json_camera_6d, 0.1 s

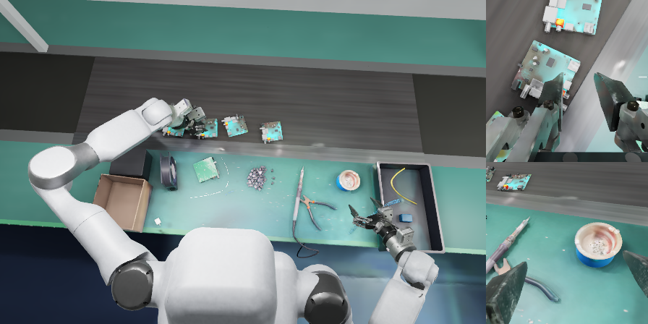R 439 149 1115, -27 -55 79, 95 -29 12, 88. L -161 -145 1247, 42 3 91, 46 86 -24, 29. Camera 1263, 0 -32 -95
{"right": {"position": [0.439, 0.149, 1.115], "rotation": [-0.163, -0.780, -0.604, 0.949, -0.292, 0.120], "gripper": 0.088}, "left": {"position": [-0.161, -0.145, 1.247], "rotation": [0.785, -0.516, -0.344, 0.456, 0.856, -0.244], "gripper": 0.029}}

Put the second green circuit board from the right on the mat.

{"right": {"position": [0.439, 0.149, 1.115], "rotation": [-0.163, -0.780, -0.604, 0.949, -0.292, 0.120], "gripper": 0.088}, "left": {"position": [-0.127, -0.178, 1.286], "rotation": [0.836, -0.457, -0.304, 0.390, 0.884, -0.257], "gripper": 0.028}}
